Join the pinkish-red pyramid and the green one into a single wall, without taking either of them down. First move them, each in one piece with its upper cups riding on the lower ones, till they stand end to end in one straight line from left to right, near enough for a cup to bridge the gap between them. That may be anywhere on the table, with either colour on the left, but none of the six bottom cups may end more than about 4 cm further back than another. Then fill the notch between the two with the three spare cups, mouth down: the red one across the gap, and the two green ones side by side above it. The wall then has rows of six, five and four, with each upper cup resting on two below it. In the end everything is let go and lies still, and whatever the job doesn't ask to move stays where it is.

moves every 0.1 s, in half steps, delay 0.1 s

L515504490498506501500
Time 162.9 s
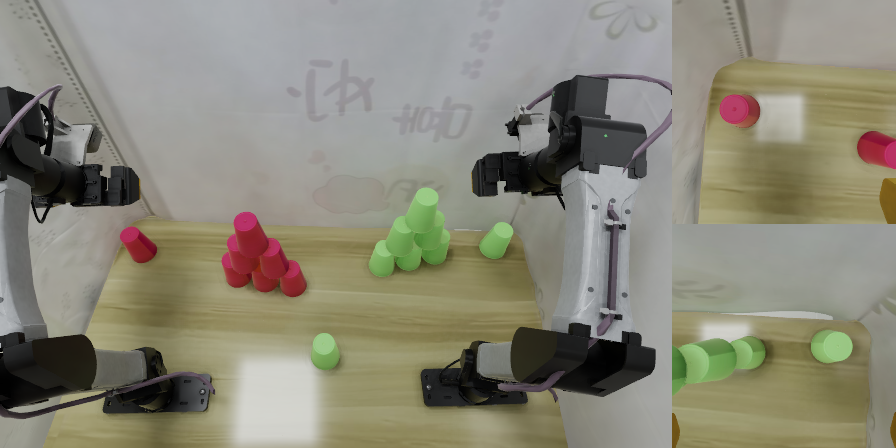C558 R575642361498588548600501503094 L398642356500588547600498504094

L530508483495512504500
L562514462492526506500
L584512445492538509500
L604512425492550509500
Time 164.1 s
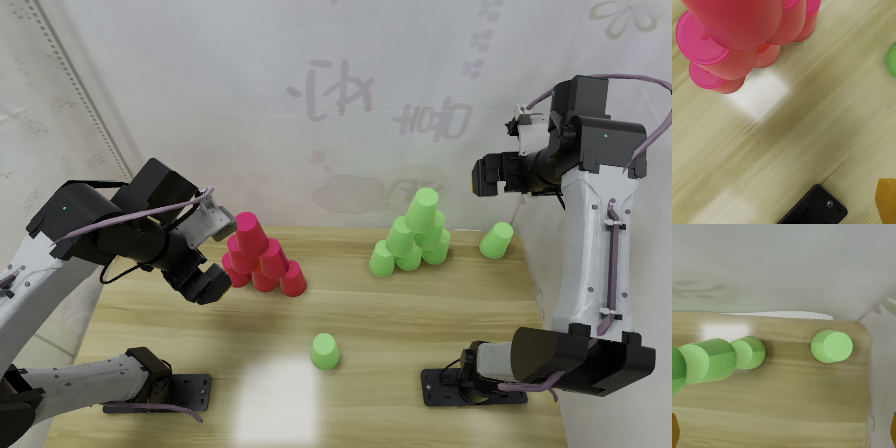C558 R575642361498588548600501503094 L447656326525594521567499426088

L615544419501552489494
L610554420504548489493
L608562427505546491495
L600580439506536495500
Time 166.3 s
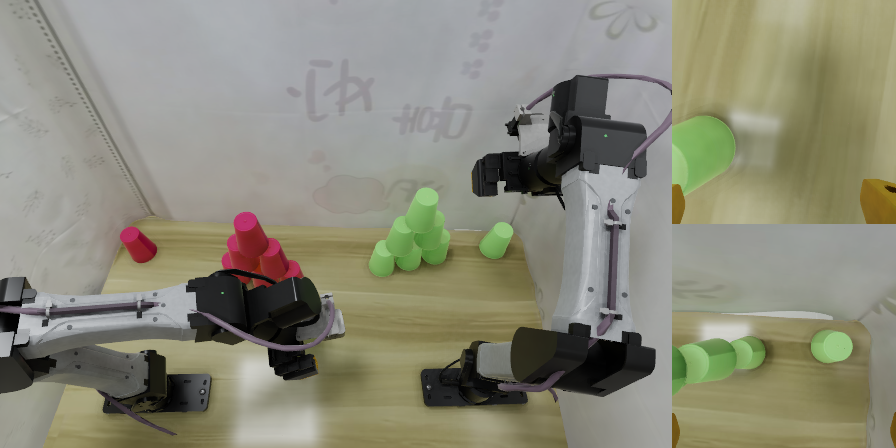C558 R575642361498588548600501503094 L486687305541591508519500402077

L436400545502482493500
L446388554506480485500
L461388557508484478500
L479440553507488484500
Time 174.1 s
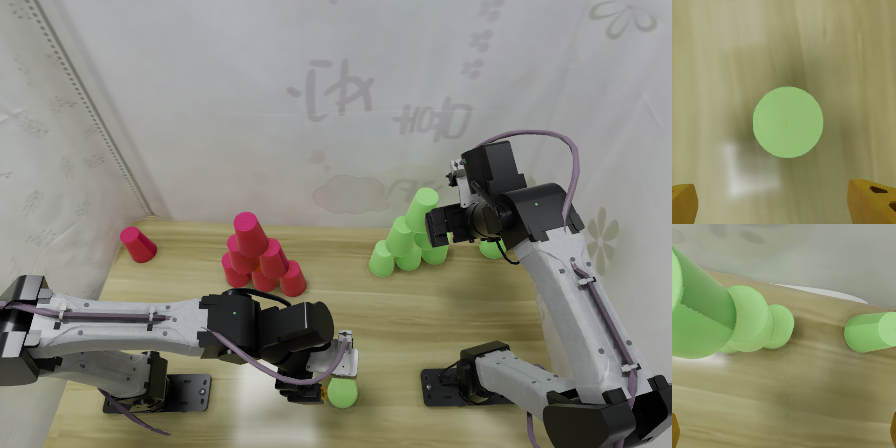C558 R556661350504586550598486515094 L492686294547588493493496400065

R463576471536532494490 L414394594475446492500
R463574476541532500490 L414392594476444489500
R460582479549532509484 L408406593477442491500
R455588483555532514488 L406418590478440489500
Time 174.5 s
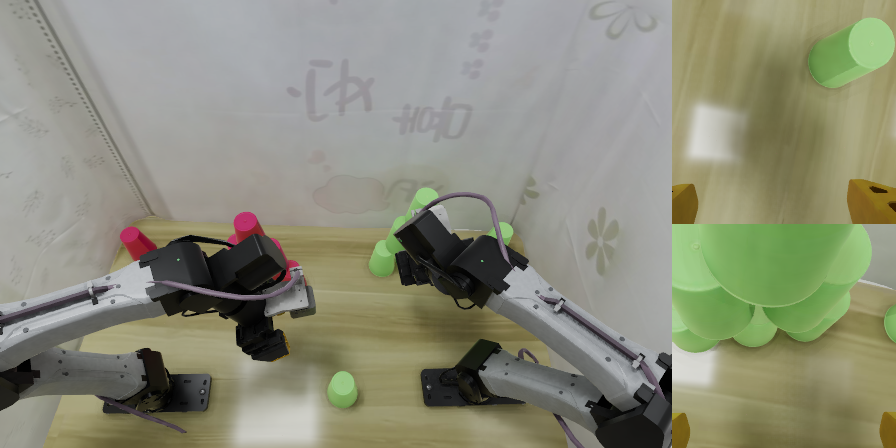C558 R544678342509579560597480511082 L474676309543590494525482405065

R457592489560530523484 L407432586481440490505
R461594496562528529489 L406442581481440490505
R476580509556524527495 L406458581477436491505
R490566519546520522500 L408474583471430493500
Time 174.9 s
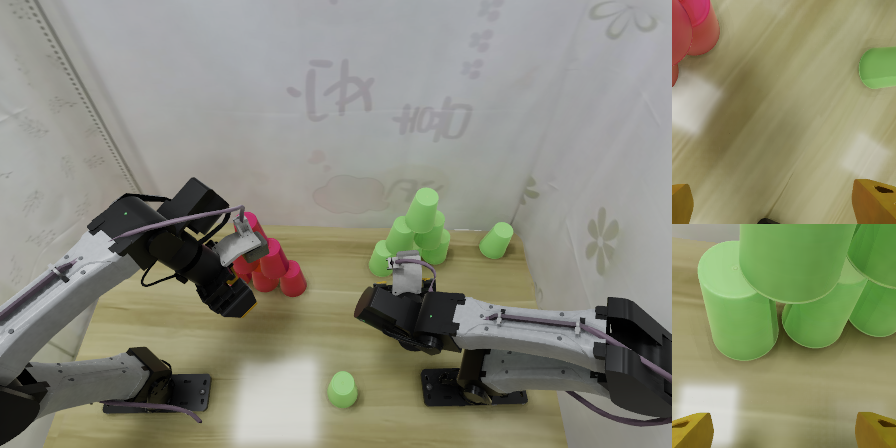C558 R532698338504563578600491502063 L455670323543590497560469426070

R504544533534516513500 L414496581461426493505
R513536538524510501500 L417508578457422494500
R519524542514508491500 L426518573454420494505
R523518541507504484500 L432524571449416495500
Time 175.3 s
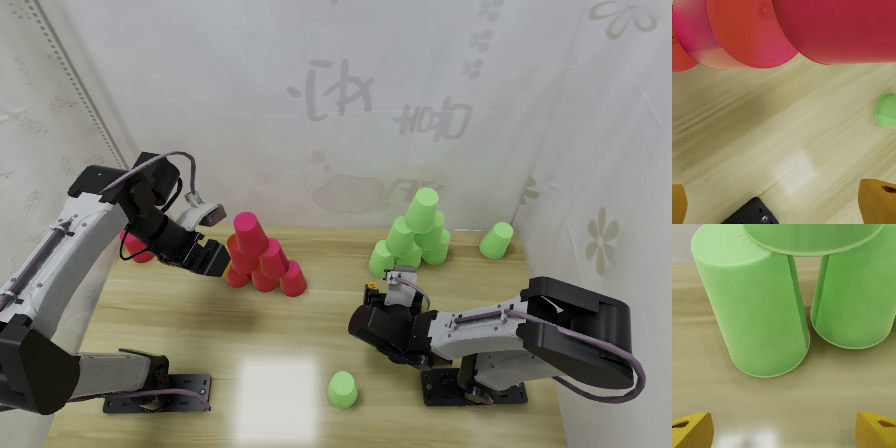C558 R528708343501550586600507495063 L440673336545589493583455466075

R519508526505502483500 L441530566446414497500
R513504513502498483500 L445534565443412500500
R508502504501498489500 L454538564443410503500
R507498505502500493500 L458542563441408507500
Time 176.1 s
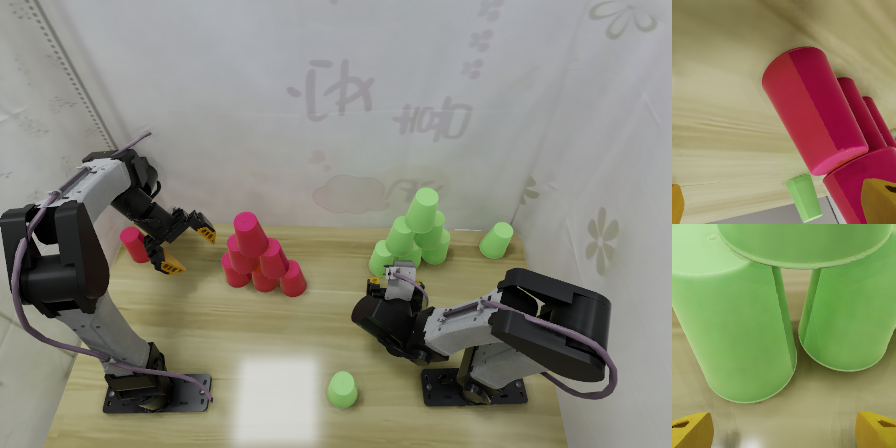C558 R530710347504548587600501494063 L426694353553581477570473566077

R504498502 L516548529446422513500
R504498502 L534540513459438510500
R503498500 L537522498475462507500
L536512481481478502500
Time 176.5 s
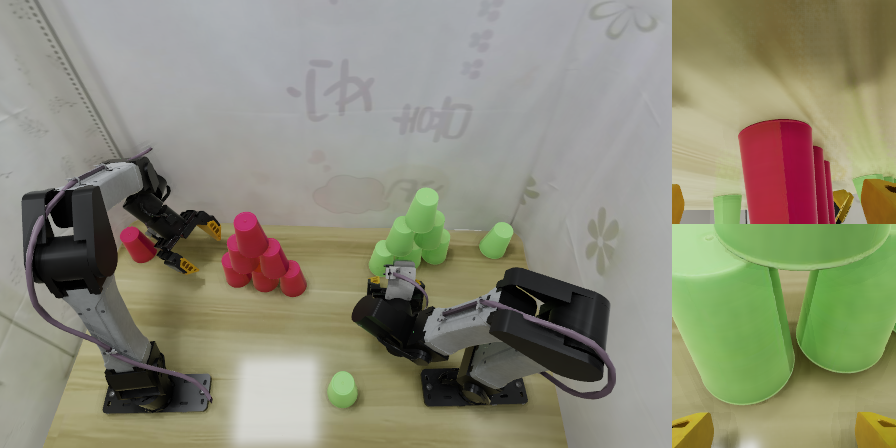C558 R531710347505548588600500494063 L428704358556580478544493589077

L520500486488486502500
L506494495493490501500
L502490499497492500500
L500490503500494500500
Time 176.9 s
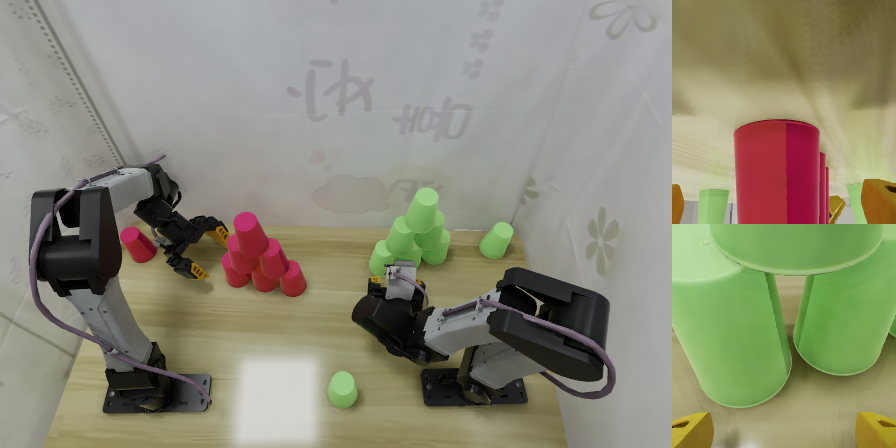C558 R531710347506547588600500494063 L431706356557579476540500592077

L498490501500494500500
L498490501498494501500
L498492501
L498492501
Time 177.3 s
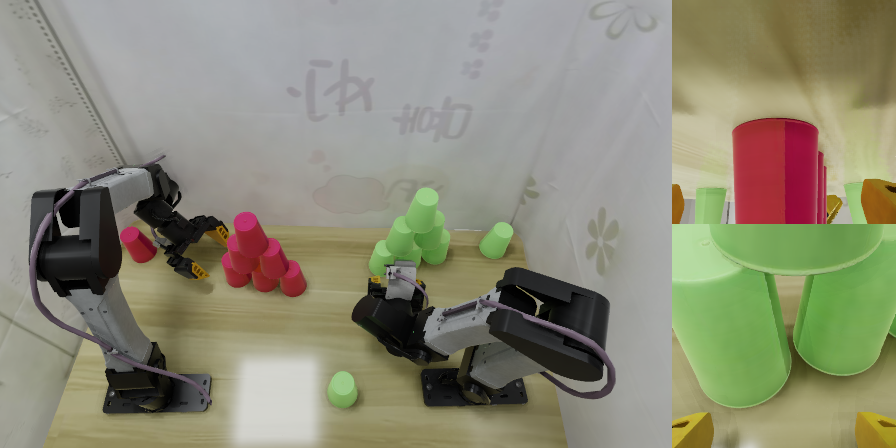C558 R531710347506547588600500494063 L432706356557579476539501592077

L498492501
L498492501
L498494501
hold
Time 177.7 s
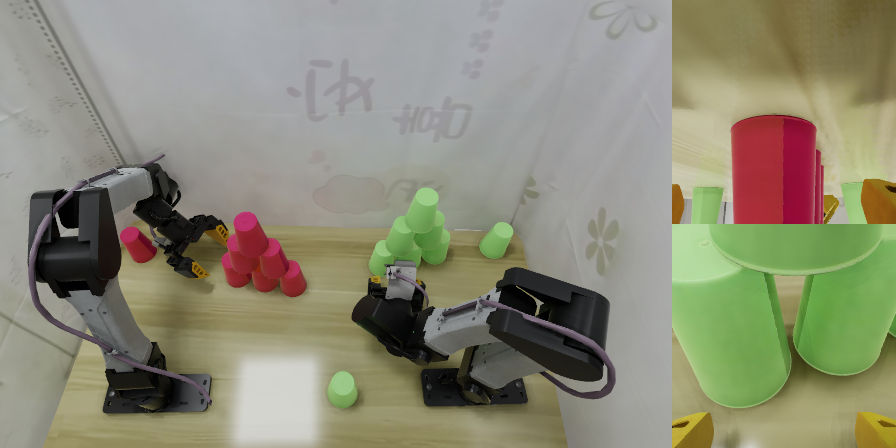C558 R531710347506547588600500493063 L432705356557579477537500593077

hold
hold
R502502512 L516506492
R503504526 L531512485
R505508535 L545518479
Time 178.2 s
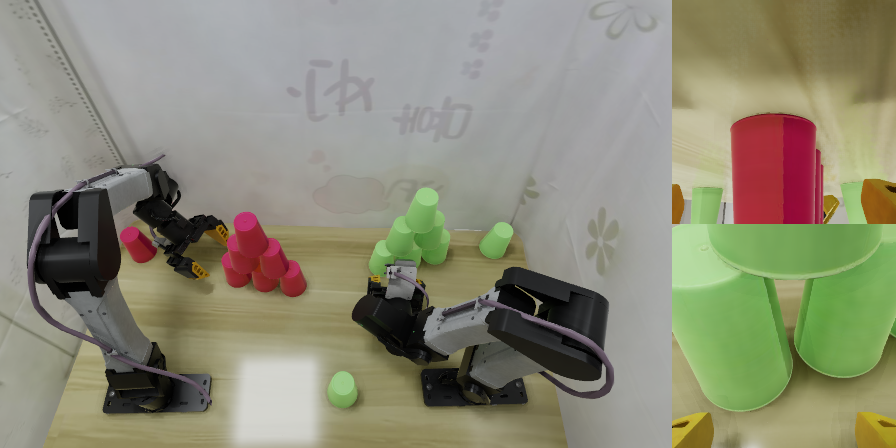C558 R531709349506546588600502492063 L432705355557579477537500593077

R502514534496494493500 L551522477
R501516533495492491500 L549522478496498498495
R501518533492492491500 L545520479493496498495
R498516530492490491500 L529512484494496499500
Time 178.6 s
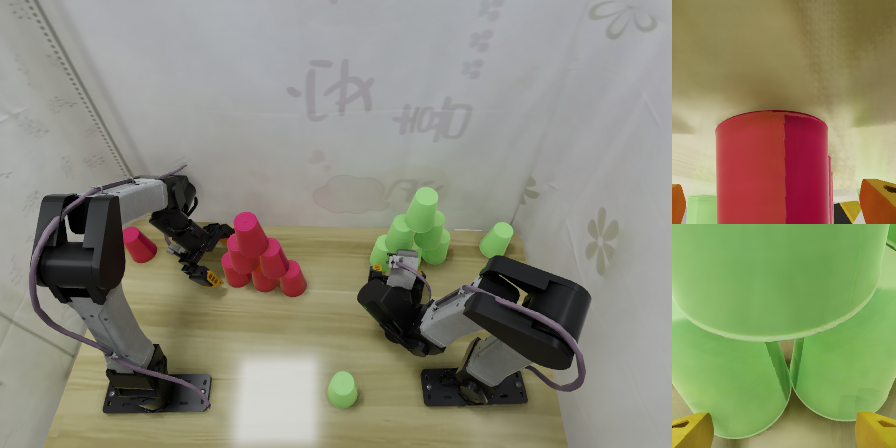C558 R532710355508545589599504489063 L440709352557579477539499592075

R494514528495490494500 L515506490
R490508519495490497500 L506502498
R488506510495490497500 L504502499
R485500507497492500500 L504502499500500500495
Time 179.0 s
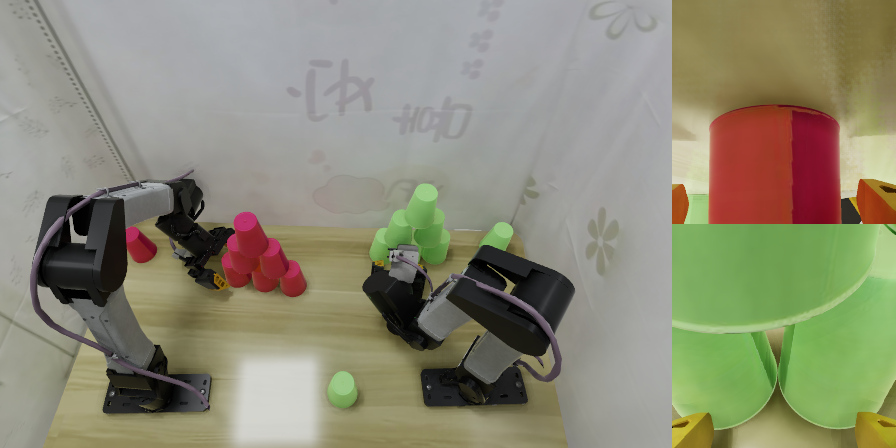C558 R534712358508546588600500490063 L442709351557579476537501593073

R485498507497494500500 L504502499500502500495
R488498507 L502502499500502500495
R486496509 L502502499500500500495
R486494509 L500502500500500500495
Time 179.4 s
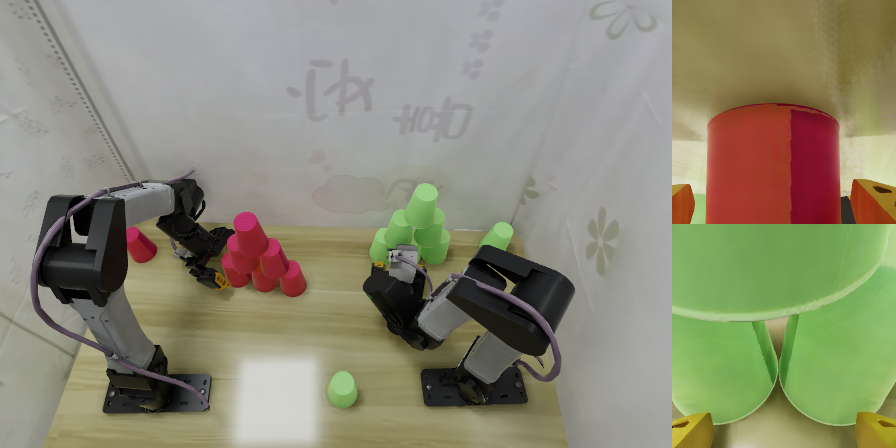C558 R534713358508547588600499492063 L443710351557579476537501593067

R488494507 L500502500499500498495
R493496504 L500500500499500498495
R497498503 L500500500500500500495
L498502501500500500495
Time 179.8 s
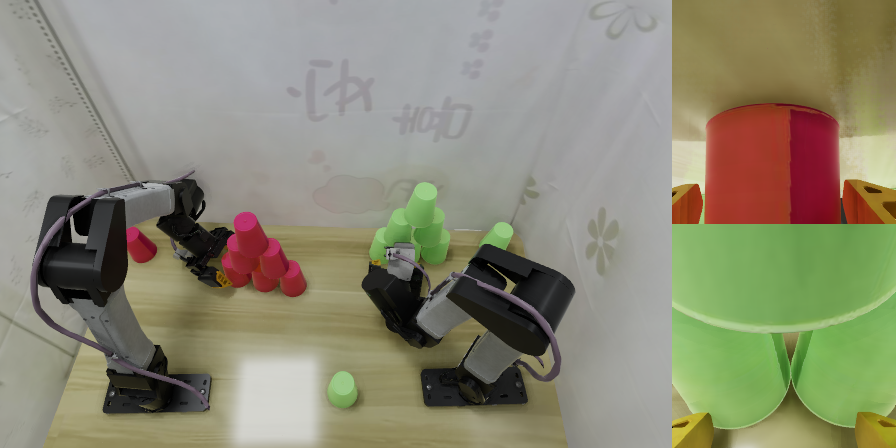C558 R532712359506548588600500493063 L443710351557578477537501593060

L500502500500500500495
L499502498500500500495
L499502498500500500495
L499502498500500500495
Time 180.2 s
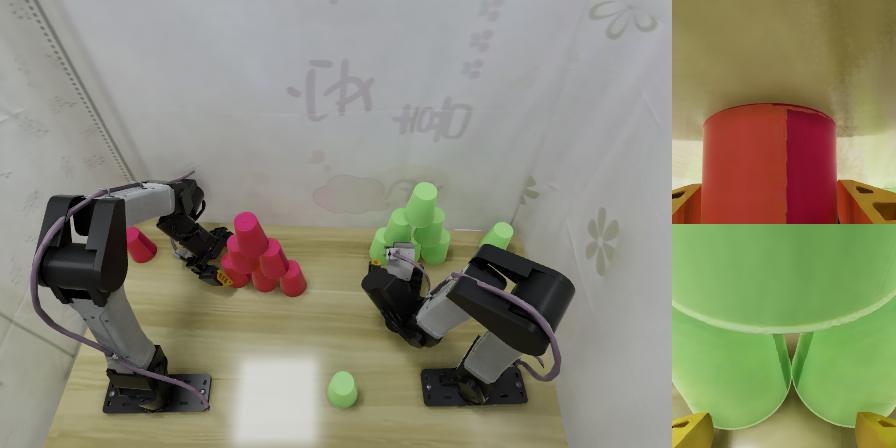C558 R532712359506548588600500493063 L443710351557578477537501593055

L499502498500500500495
L499502498500500500495
L499502498500500500508
hold
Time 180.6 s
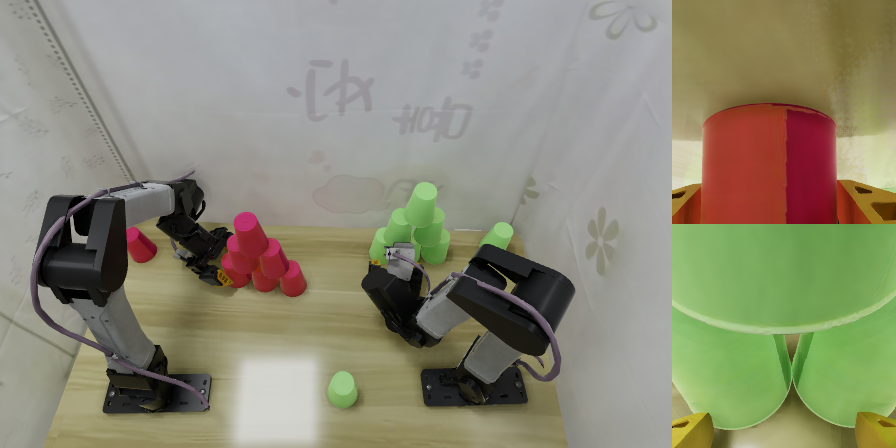C558 R532712359506548588600500493063 L443710351557578477537501593054

hold
hold
R502490480 L500504500
R502482462 L500506500
R484466443504500505500 L500506500
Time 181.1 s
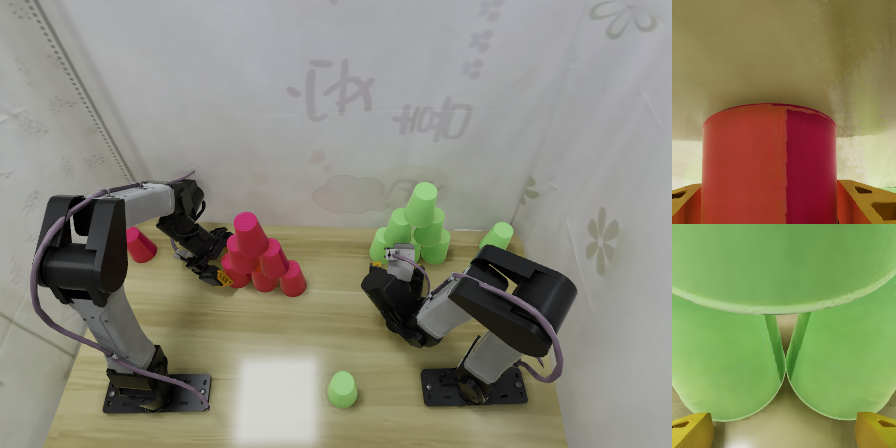C558 R533713357507550586600497494063 L443710351558578477537500593054

R470458434508500509500 L503506500
R430452433507498512500 L504506499
R392442441510498518500 L507506499
R362442445512500524500 L509506498
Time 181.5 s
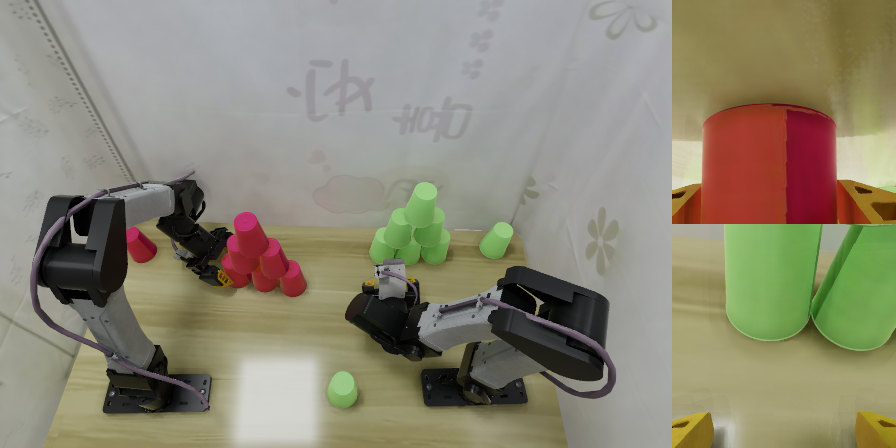C558 R526709345504553584599489503063 L443710351558578477537500593054

R356454447511504522500 L512506498
R355468448509506521500 L513506497
R351472451509506524500 L512506498
R348480456511504522500 L509506498
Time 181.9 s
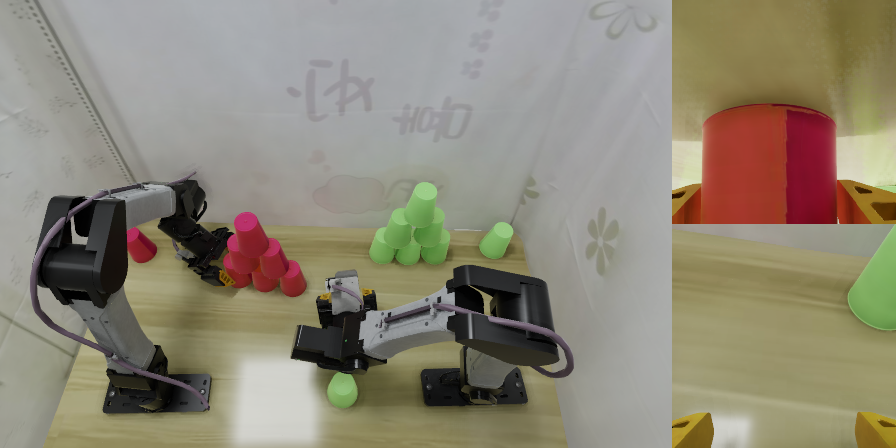C558 R501703335500553585599490506063 L444710351558578477536500593054

R346486460511504520500 L506506498
R365502476513504515500 L506506498
R383516490511502514500 L506506498
R432530514511502507500 L506506498
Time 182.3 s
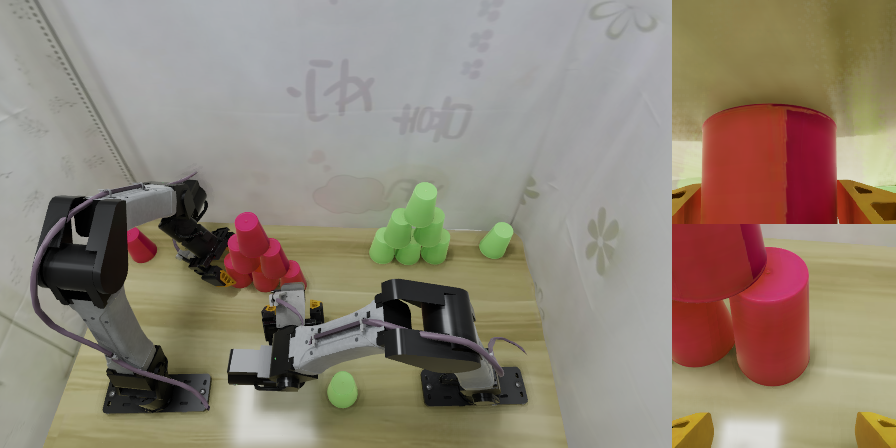C558 R475702330496551586600499506063 L444710351558578477536500593054

R466540531510500502500 L505506496
R489534537507500496500 L505506496
R509530542508500488500 L505506496
R516524526506498485500 L505506496
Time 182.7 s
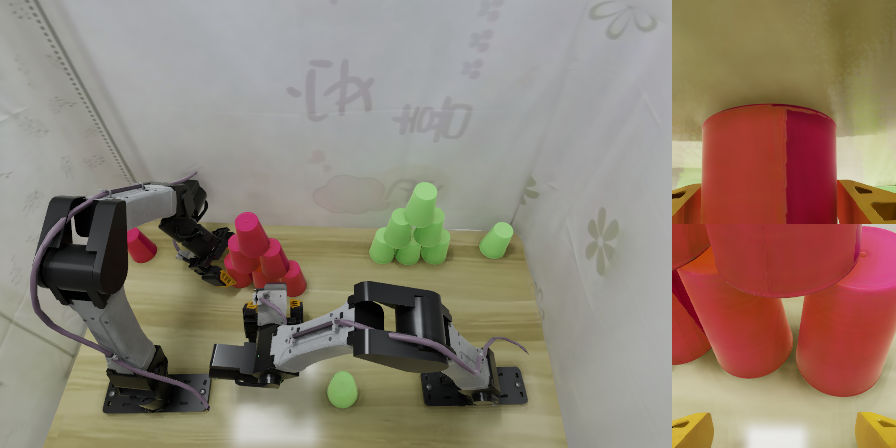C558 R466706334492549587600507505063 L445710351558578478536500593054

R520524509505498483500 L505506496
R521522501506498485500 L506506498
R518520500506498488500 L504506499
R518522500506500488500 L503506497
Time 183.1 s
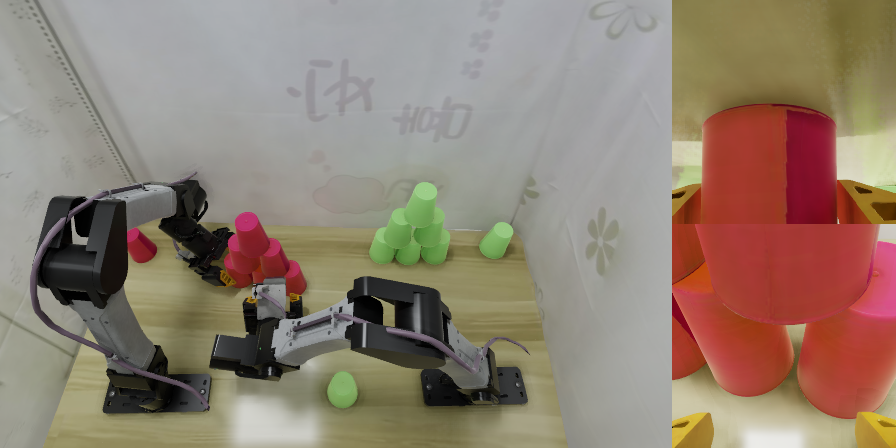C558 R466706336493549587600505505063 L445710351559578478536500593054

R520520499506500488500 L504506499
R516516500504500492500 L506506498
R510508500503500495500 L503506497
L503506497
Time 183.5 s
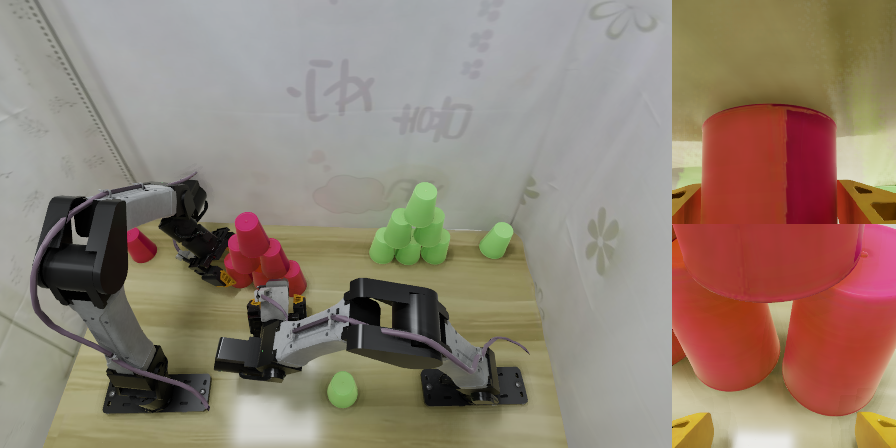C558 R468709336495548588600501505063 L445710351559578478536500593054

L504506499
L504506499
L503506497
L504506499
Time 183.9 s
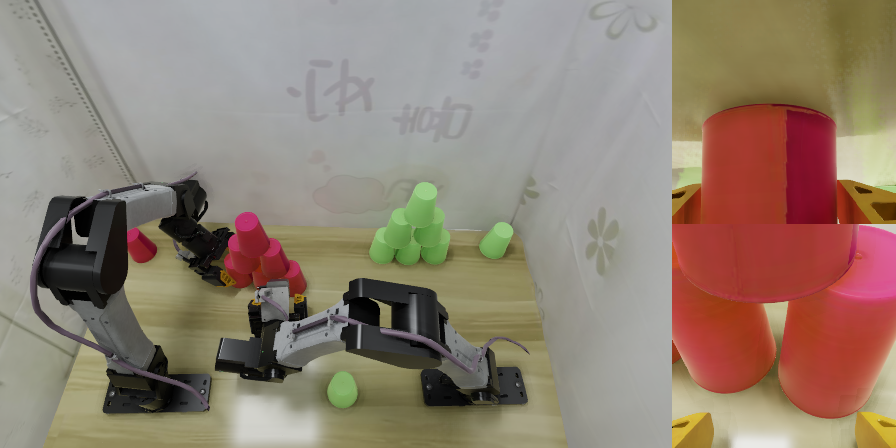C558 R468709337495547588600500505063 L445710351559578478536500593054

R502506506 L504506499498496501500
R503510513 L503506500500492500500
R511510522 L508506504500488500500
R519510533 L512506506498486501500
R530508537498500494500 L524506511497486503500
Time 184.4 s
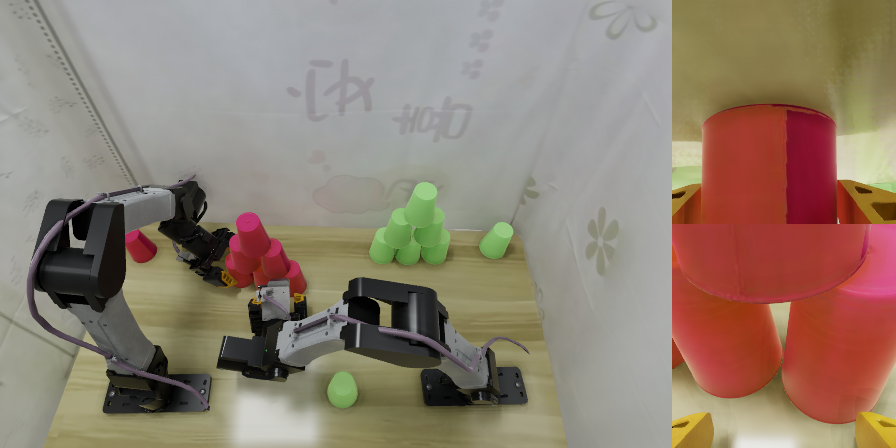C558 R468710338494546589600502506063 L445710351560577481532498595054

R536504535496500495500 L535506518497486503500
R539496532 L545508523495486504500
R541486531 L547506526495484504500
R544482531494496502500 L551506531494486505500
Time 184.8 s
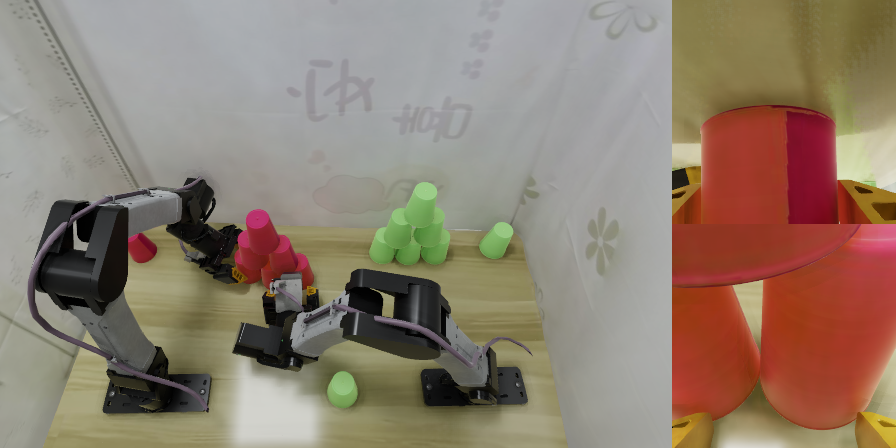C558 R475714344497545589600499504063 L451710354562577486526497597054

R544482531494496502500 L552506532494488505500
R544484531496496501500 L554506538494490505500
R544486531494494502500 L557506544495492504500
R544488529494494502500 L556506547495494504500
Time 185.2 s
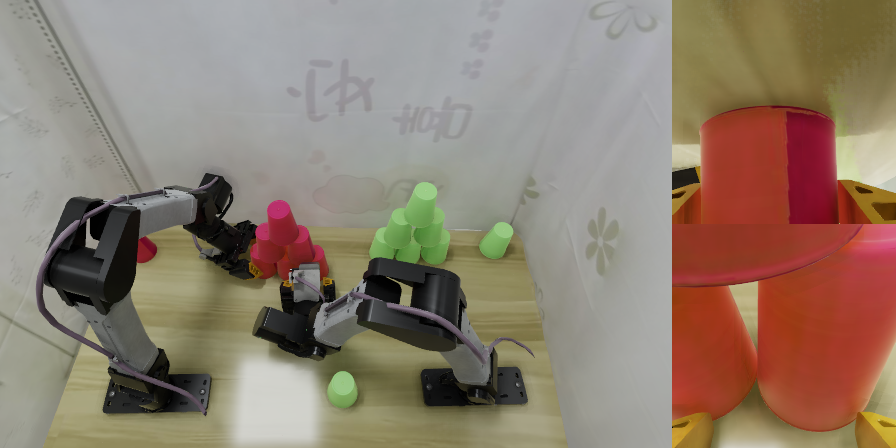C558 R484714350498545589600500503063 L459710357562577488522497597054

R543488527494494499500 L555506545495496504500
R539490525496492501500 L554506544497496505500
R536490525494492502500 L553508542498496504500
R531492522493492501500 L547508539498494504500
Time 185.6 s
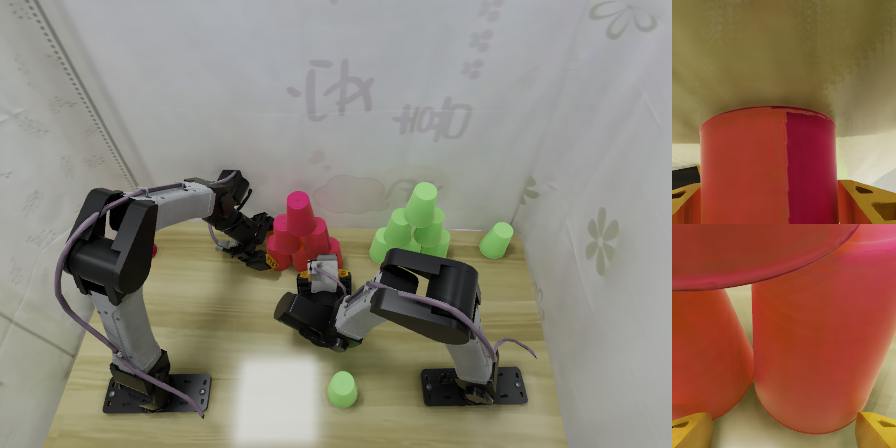C558 R493714355498545589600500502063 L467710362562577487522498597054

R526492520493492501500 L543508537498494504500
R518492516494492502500 L538508534497496505500
R517494515494492502500 L535508533498496504500
R506494508494492502500 L524508527
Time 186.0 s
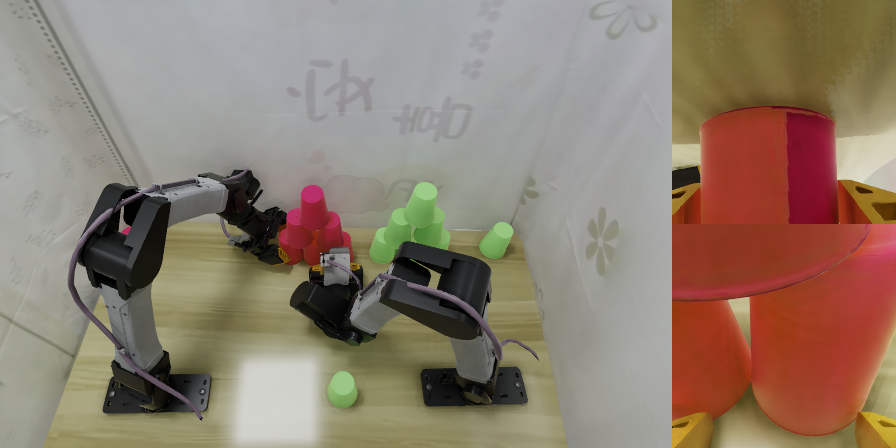C558 R499714358499545589600499502063 L473710366563577488522498598054

R497494503494492502500 L515508519
R492494499494492505500 L511508517
R492494499494492505500 L511508517
R492494499494492505500 L511508517
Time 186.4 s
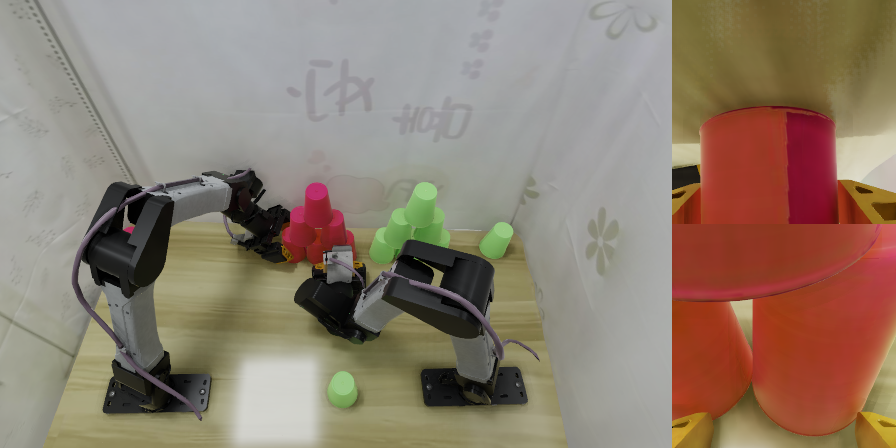C558 R500714359499545589600498503063 L475710367563577488521499598054

R492494499494494505500 L511508517
R490494498497494505500 L506508511
R492494499497496505500 L502508506
R494494499 L500508503
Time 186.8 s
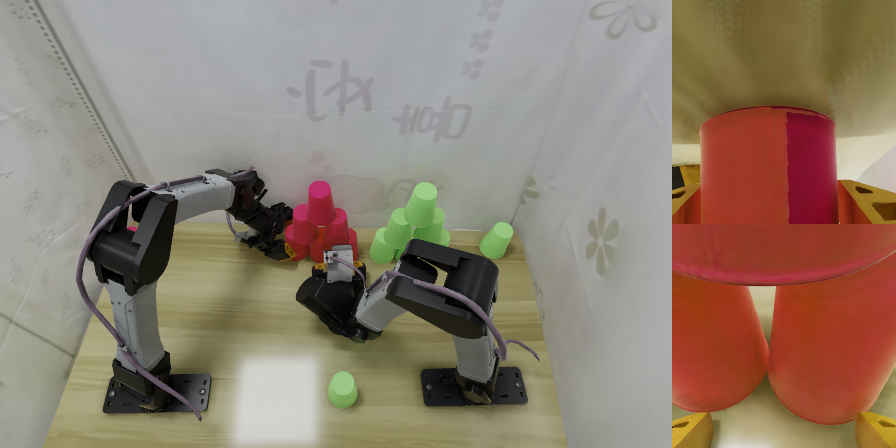C558 R500714359496547588600499505063 L476710368562577488520498598054

R498494501 L498508501
R501494502 L496508498
R503494503 L496506498
R503496503 L496506498
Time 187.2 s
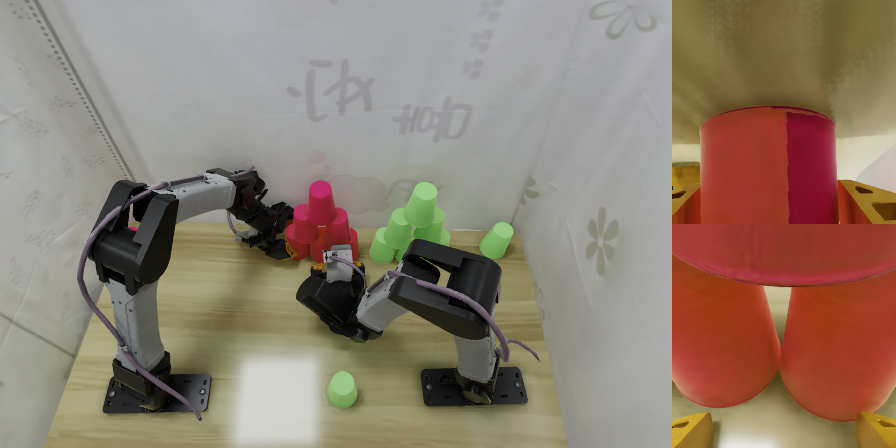C558 R499714359494548587600500507063 L476710369562577488520499598054

R503496503 L496506498
R501496502 L496506498
R501496502 L496506498
R501496502 L496506498
R501496502 L496506498
R500496503 L496506498
L496506498
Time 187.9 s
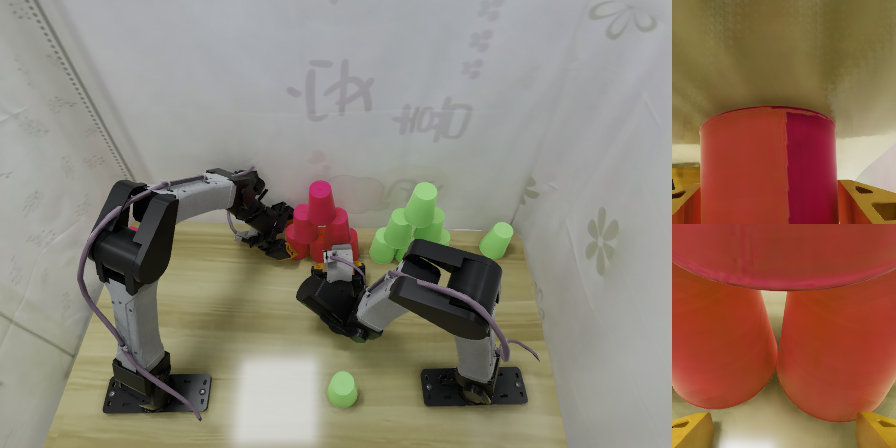C558 R499714359495548587600500506063 L476710369562577488520499598054

L496506498
L496506498
L496506498498500501527
L496506498498500501527
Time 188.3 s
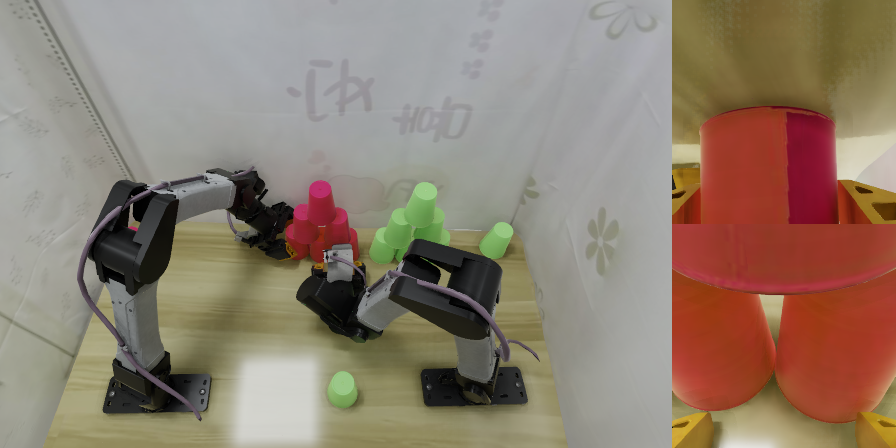C558 R499714359495548588600500506063 L476710369562578488520499598060

R498484491 L483490501500500500514
R498468481 L469470507
R504446473500502503500 L453458512503502495500
R509434467498502507500 L436446526508502494500
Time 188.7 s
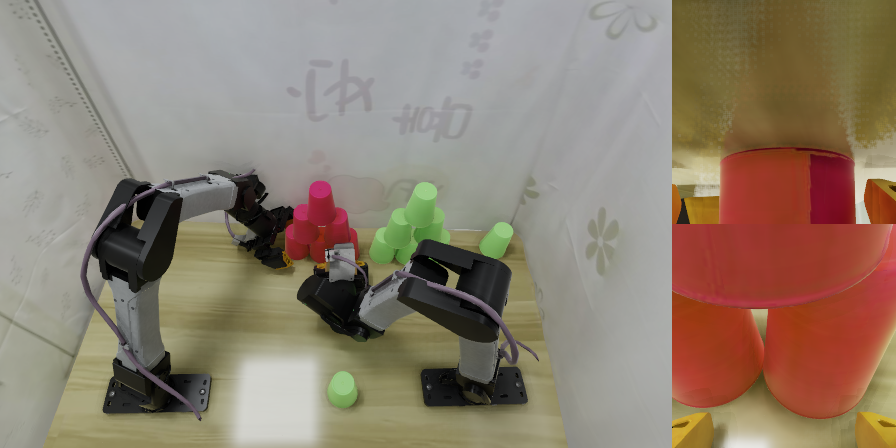C558 R501711358497549587600497505063 L473713367558580485520504598080

R536422465492508512500 L426430529516500500500
R560416466487514516500 L422420525523500509500
R583416471481518521500 L405402516529498536500
R592424474476520525500 L385386517531496557500
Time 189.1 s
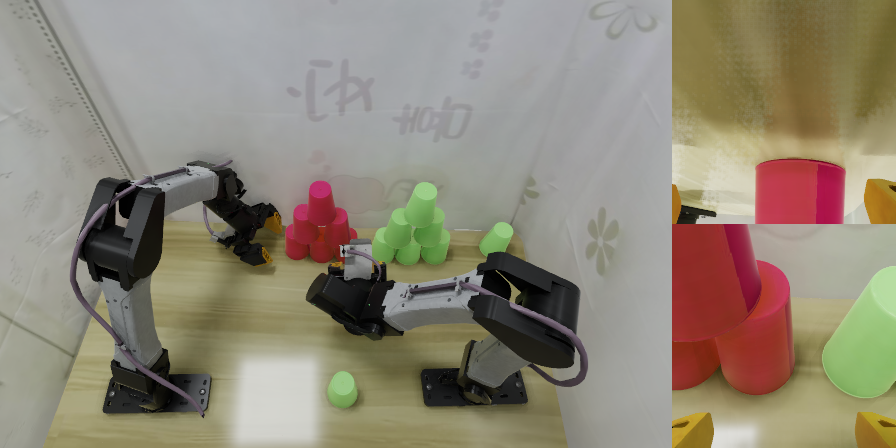C558 R512698351503554584600495500063 L461709367553583483517509598080

R601432482472522523500 L367382521533492579500
R598438484472520523500 L352388525532490593500
R598442490471520521500 L342398521529486602500
R600446493468518518500 L338404516528486607500
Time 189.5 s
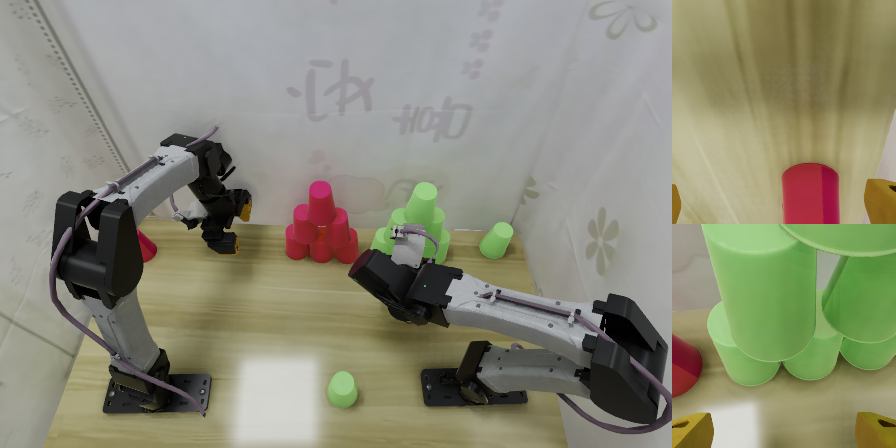C558 R535685348513565575599501483063 L443694366516598489512509599080

R592454499468512511505 L334408514527486609496
R583460504468504508505 L332408513526488611500
R574470509468496502506 L328432514525490603500
R570476513470490501500 L325456514522490596500
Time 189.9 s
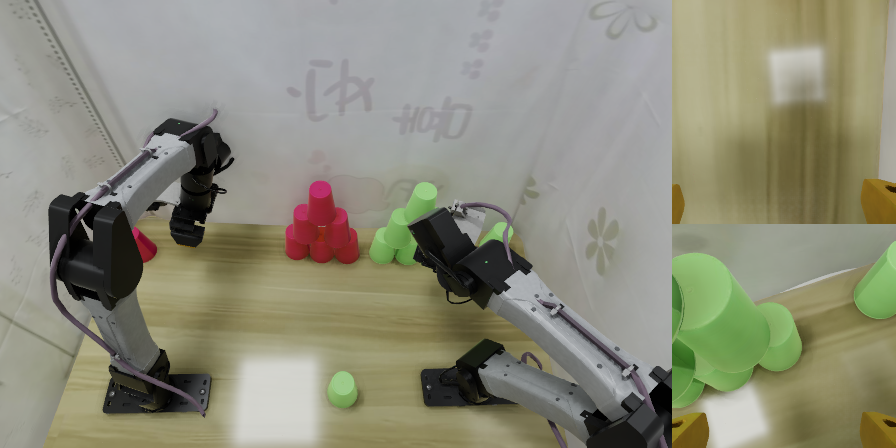C558 R557676349522575562593503464068 L419685367463593494503508600077

R565482519471484503505 L343492504514492571500
R566486524471482503500 L360518496506494549500
R569498534471478506500 L399520490501498530500
R574506543474474509500 L431514484495502517500
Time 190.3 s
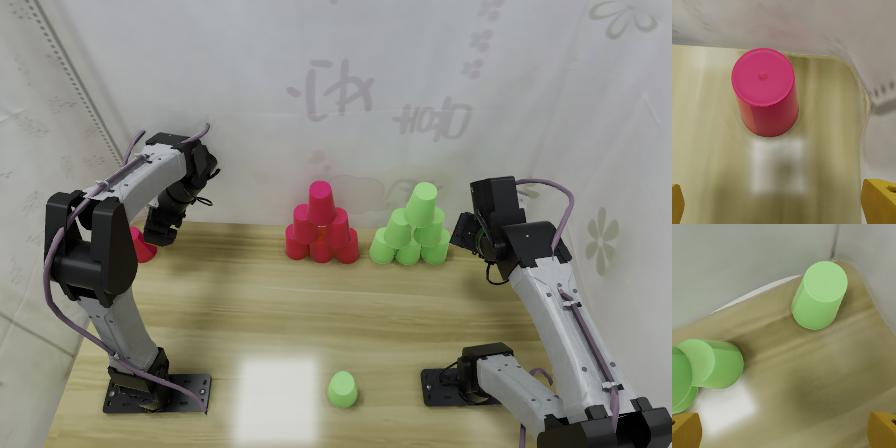C558 R574672351526582550590498456073 L398688369435576498496499600077

R571532556477470513500 L459498484496504508500
R566550568483468514500 L473490486497504505500
R536564566489468514500 L481486487
R511570558493472511500 L483484488
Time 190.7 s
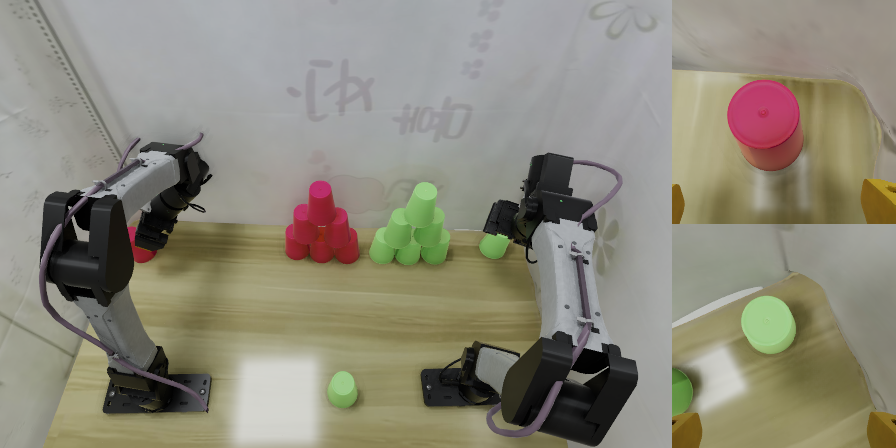C558 R591677358523589541590496457073 L394690369432573498497500600077

R490554542498476510500 L484486487
R482552520495482509500 L484486487
R482544507492486509500 L487484490
R484534505492490509500 L491484495
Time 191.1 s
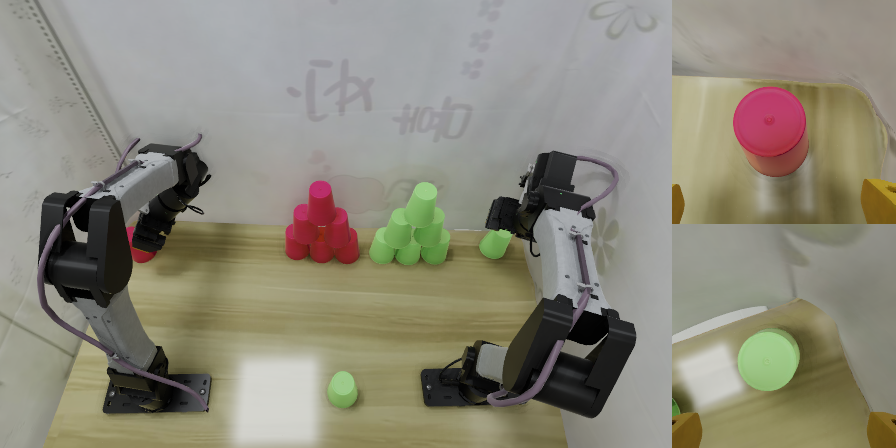C558 R593682364520588543593497464073 L392690368431572497498502600077

R484530505493490511500 L495492497
R484528505495492509500
R485528504495492509500
R485528504495492509500
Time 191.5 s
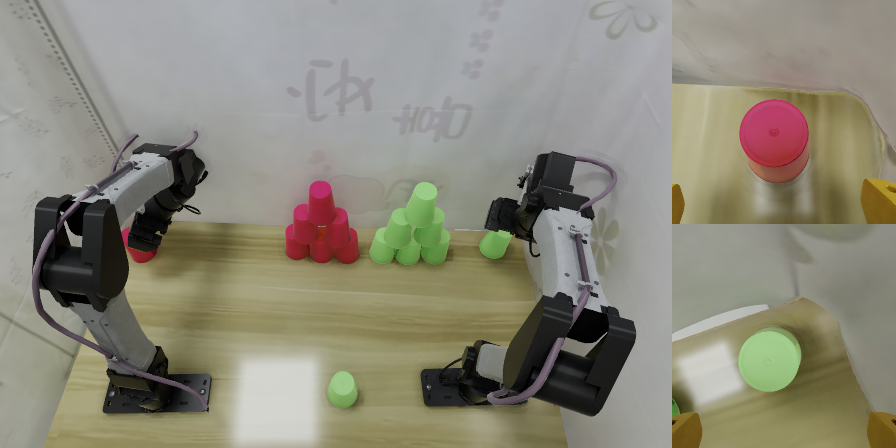C558 R593682364519589543594497465073 L391688367431572498498501600077

R486524501495492507500
R491514502497494505500
R496506501
hold
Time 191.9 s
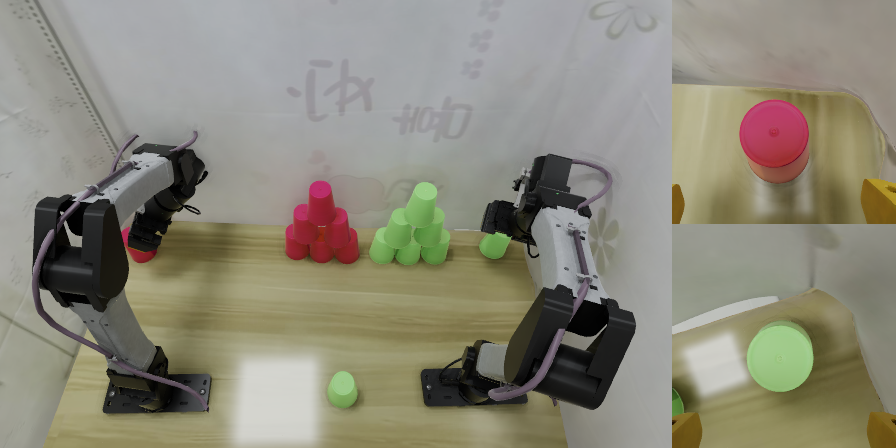C558 R591686364514590541595500468073 L391688367431572498498501600077

hold
hold
hold
L490514500500500500495
L479528499502500499495
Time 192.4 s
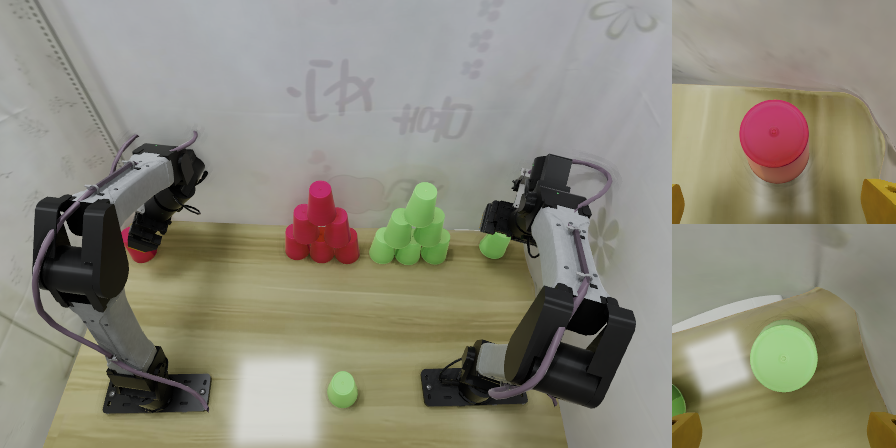C558 R591686364513590541595500468073 L391689368431572499498500600076

L465538495499500498495
L461538493494502499495
L465532495494504499495
L469530497494506499495
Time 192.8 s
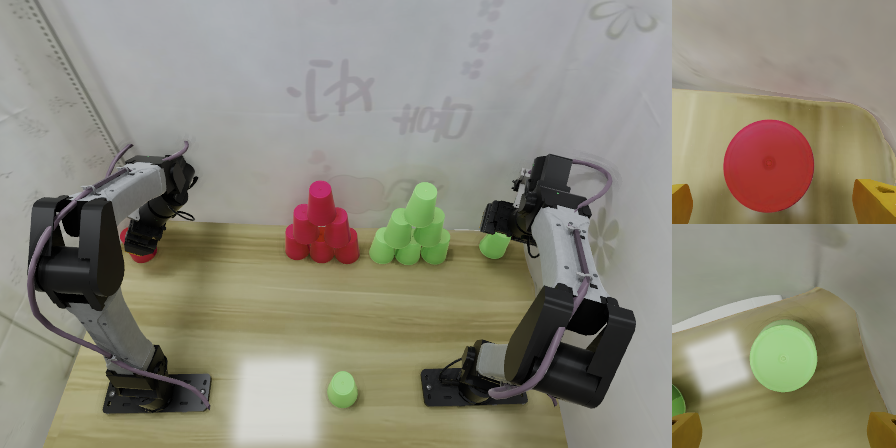C558 R591686364513590541595500468073 L385695368431573499496498600069

L482518497494506499495
L492506496493504501495
L500500500496504501495
L501500502498502501495
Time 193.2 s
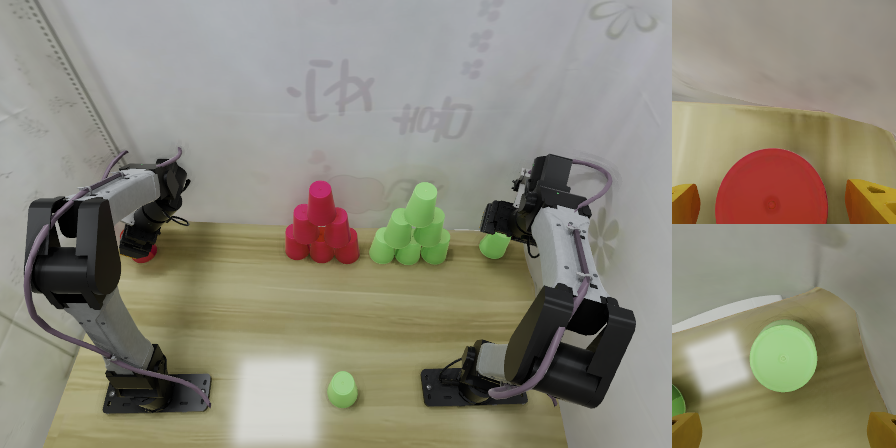C558 R591686364513590541595500468073 L382699367431573499497500600062

L501500502498502501495
L501500502498502501495
L501500502498502501495
L501500502500502500495
